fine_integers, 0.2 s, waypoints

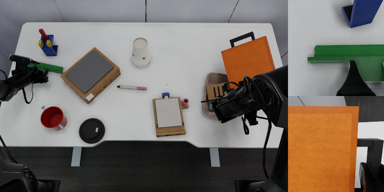R 298 -378 143, 37 -73 -58, -92 -23 -31, 11. L 474 453 27, 72 -15 -67, -22 -98 -1, 39. Camera 10 -2 857, 39 2 -92, 1 -100 -1
29816,-37773,14301,18659,-17157,12302,1092,47354,45327,2734,27850,-3135,12351,3898

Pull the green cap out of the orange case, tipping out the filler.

29273,-38545,15019,18906,-16904,12116,0,47002,45369,2424,27902,-3055,12201,0
